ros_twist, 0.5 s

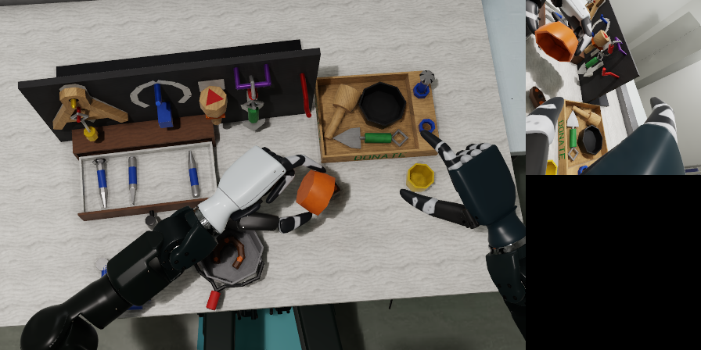R 465 -218 266, 61 75 -25, 58 -21 79, 90, tips -2 32 200, 4 136 199, -12 80 139, -35 88 135, -57 99 133. L 447 -71 191, -24 -91 -34, 87 -36 35, 63, tips -18 65 176, -8 178 172, 5 111 123, 28 117 119, 51 127 115. Camera 150 28 1231, 30 -2 -95, -6 -100 0

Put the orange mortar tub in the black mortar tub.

right_twist: {linear: {x: 0.054, y: 0.230, z: -0.005}, angular: {x: -0.14, y: 0.05, z: 0.38}}
right_gripper: {position: 0.095}
right_thumb: {thumb_x: 0.000, thumb_y: 0.000, thumb_z: 0.000}
right_index: {index_x: 0.000, index_y: 0.000, index_z: 0.000}
right_middle: {middle_x: 0.000, middle_y: 0.000, middle_z: 0.000}
right_ring: {ring_x: 0.000, ring_y: 0.000, ring_z: 0.000}
right_little: {little_x: 0.000, little_y: 0.000, little_z: 0.000}
left_twist: {linear: {x: 0.100, y: 0.089, z: 0.059}, angular: {x: -0.75, y: 0.53, z: 0.33}}
left_gripper: {position: 0.019}
left_thumb: {thumb_x: 0.000, thumb_y: 0.000, thumb_z: 0.000}
left_index: {index_x: 0.000, index_y: 0.000, index_z: 0.000}
left_middle: {middle_x: 0.000, middle_y: 0.000, middle_z: 0.000}
left_ring: {ring_x: 0.000, ring_y: 0.000, ring_z: 0.000}
left_little: {little_x: 0.000, little_y: 0.000, little_z: 0.000}
